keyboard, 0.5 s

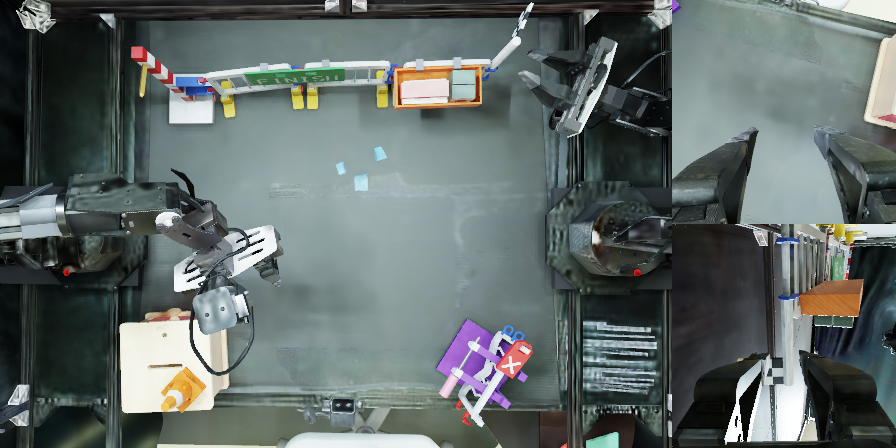R 286 701 261, -93 0 38, -38 0 -93, 25. L -132 673 -82, 31 78 -54, -92 11 -38, 43. Camera 853, -3 100 2, 100 3 0

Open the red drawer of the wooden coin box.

L> a65 f22 s15 i6 e10 j5 x1
